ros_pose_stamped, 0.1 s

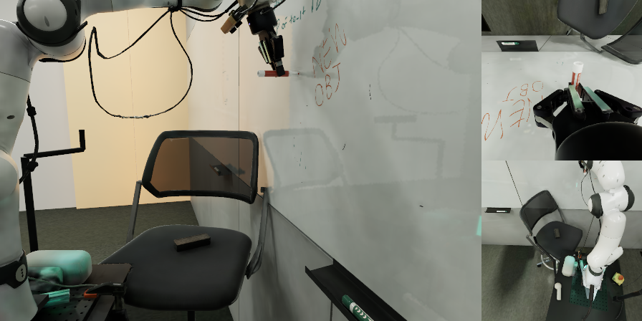R 646 250 603, 35 7 -93, -20 98 0, 18. Camera 499 -649 505, 4 99 -17, 100 -5 0
pose: {position: {x: 0.6465, y: 0.2501, z: 0.6033}, orientation: {x: -0.098, y: 0.978, z: 0.017, w: 0.182}}
gripper: {position: 0.0183}

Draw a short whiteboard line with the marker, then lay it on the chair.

pose: {position: {x: 0.6574, y: 0.2342, z: 0.6011}, orientation: {x: -0.102, y: 0.976, z: 0.020, w: 0.193}}
gripper: {position: 0.0002}
